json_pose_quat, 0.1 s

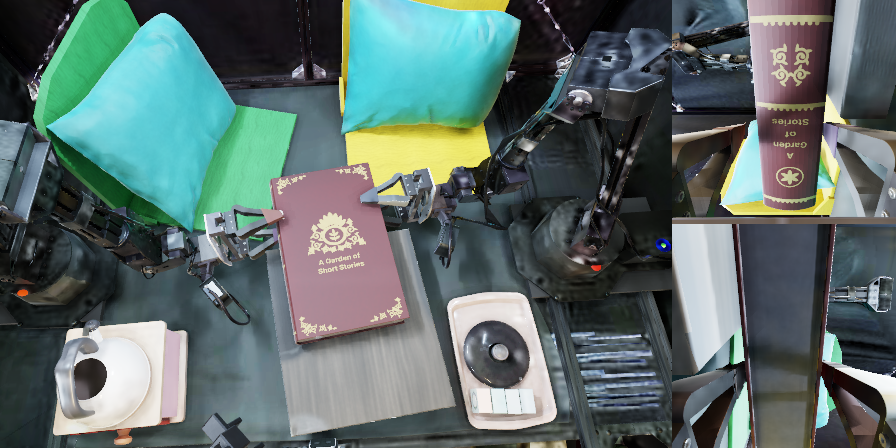R 61 -93 106, -17 99 -1, -1 1 100, 60. L 33 57 114, 17 -99 1, 1 -1 -100, 60. Camera -255 -24 793, 39 -2 -92, -5 -100 0
{"right": {"position": [0.061, -0.093, 0.106], "rotation": [0.056, 0.063, -0.709, -0.700], "gripper": 0.060}, "left": {"position": [0.033, 0.057, 0.114], "rotation": [0.065, -0.056, 0.702, -0.707], "gripper": 0.060}}

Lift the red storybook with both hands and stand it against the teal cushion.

{"right": {"position": [0.061, -0.096, 0.106], "rotation": [0.055, 0.065, -0.708, -0.701]}, "left": {"position": [0.033, 0.056, 0.110], "rotation": [0.068, -0.058, 0.701, -0.707]}}
